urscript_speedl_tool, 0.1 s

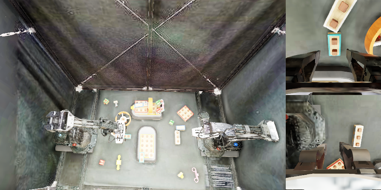R 358 1027 209, 0 100 -1, -100 0 3, 27. L -135 1166 249, 12 99 -1, 4 0 100, 52. Camera 1228, 0 90 44, 100 0 0

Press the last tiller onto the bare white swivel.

speedl(in_tool([0.000, 0.000, 0.000, 0.00, 0.00, 0.00]), a=5) # right
rq_move(124) # right
speedl(in_tool([0.005, 0.000, 0.003, 0.00, 0.00, 0.00]), a=5) # left
rq_move(0) # left
